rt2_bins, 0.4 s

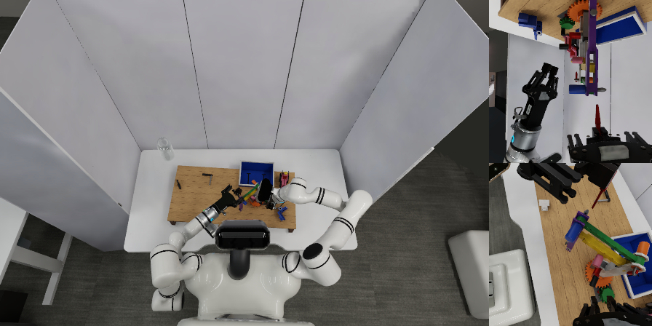R 332 -123 252, 22 23 -95, 95 -27 16, 20. L 337 11 360, 67 -74 -3, 74 67 -6, 6. Camera -162 13 1510, 48 -2 -87, -1 -100 2

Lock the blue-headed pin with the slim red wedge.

0 128 128 128 128 128 128 173 127 128 120 125 130 131 255
